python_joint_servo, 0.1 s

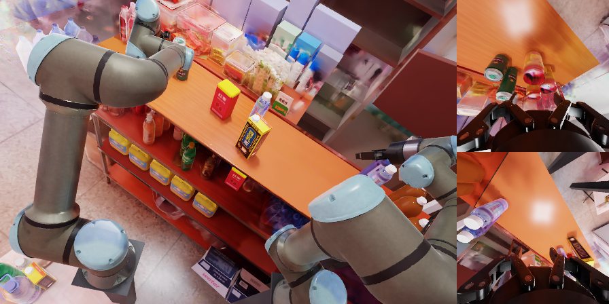R joints 42 -103 115 -112 -62 -69, 478 -449 1075, 45 21 -87, -41 91 0, 68. L joints 89 -52 76 -154 -83 -7, 865 454 991, 63 12 -77, -17 99 1, 87. Camera -169 152 1730, 59 -12 -79, 15 -95 26
right.servo_j([0.727, -1.803, 2.009, -1.963, -1.079, -1.202])
right.gripper.move(0.068)
left.servo_j([1.551, -0.914, 1.329, -2.680, -1.450, -0.130])
left.gripper.move(0.087)

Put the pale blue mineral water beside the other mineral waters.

right.servo_j([0.921, -1.782, 2.017, -2.096, -1.128, -0.973])
left.gripper.move(0.088)
